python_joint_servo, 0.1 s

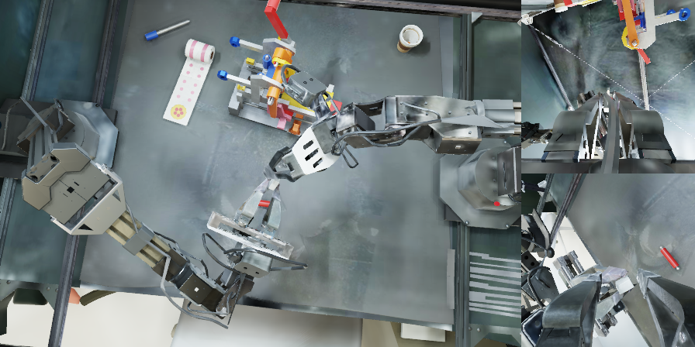R joints 0 -6 14 18 37 42, -59 7 248, -21 68 -70, 55 -51 -66, 34. L joints -36 38 -7 88 109 -106, -84 9 215, 93 -33 14, 29 93 24, 10. Camera -196 22 919, 19 1 -98, 9 -100 1
right.servo_j([0.008, -0.099, 0.249, 0.319, 0.654, 0.738])
right.gripper.move(0.034)
left.servo_j([-0.631, 0.665, -0.120, 1.527, 1.895, -1.855])
left.gripper.move(0.010)

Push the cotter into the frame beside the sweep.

right.servo_j([-0.004, -0.111, 0.274, 0.327, 0.622, 0.742])
right.gripper.move(0.036)
left.servo_j([-0.641, 0.679, -0.189, 1.464, 1.930, -2.003])
left.gripper.move(0.000)
